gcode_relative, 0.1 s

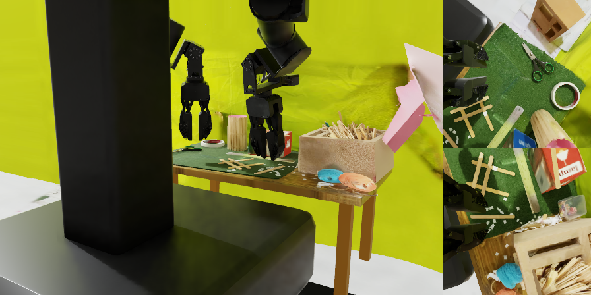R 250 -93 48, 16 -4 -99, -26 -97 0, 22. L 246 145 76, 8 7 -99, 59 -80 -1, 19. Camera -768 -576 310, 83 52 -21, 53 -85 0

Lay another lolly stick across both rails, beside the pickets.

T1 G91 G1 X-0.8 Y2.5 Z-0.8 A0.3 B0.0 C-0.2 S21.6
T2 G91 G1 X-2.1 Y9.4 Z1.1 A0.4 B-0.4 C-1.4 S19.3
